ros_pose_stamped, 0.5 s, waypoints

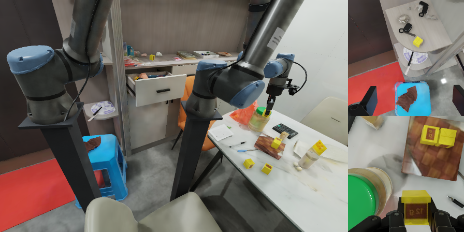R 28 -756 196, -12 -12 -99, -72 69 0, 27. L 378 368 672, 50 0 -86, 2 -100 1, 87. Camera -565 -3 620, 79 -24 -57, -22 -97 11
right_pose: {position: {x: 0.0280, y: -0.7563, z: 0.1956}, orientation: {x: 0.390, y: -0.917, z: 0.032, w: 0.077}}
right_gripper: {position: 0.0274}
left_pose: {position: {x: 0.3782, y: 0.3682, z: 0.6716}, orientation: {x: 0.966, y: 0.009, z: 0.260, w: 0.002}}
left_gripper: {position: 0.0874}

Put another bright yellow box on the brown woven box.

right_pose: {position: {x: -0.0418, y: -0.7816, z: 0.1171}, orientation: {x: 0.307, y: -0.948, z: 0.024, w: 0.079}}
right_gripper: {position: 0.0003}
